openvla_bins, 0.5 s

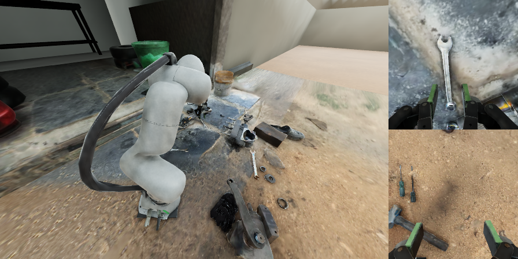R 151 621 -204, 46 64 61, 1 68 -73, 90. L 71 -113 1000, 4 72 69, -95 25 -20, 41. Camera 714, 0 -73 -69

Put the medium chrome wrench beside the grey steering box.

128 128 128 128 128 128 254 128 144 143 131 130 121 116
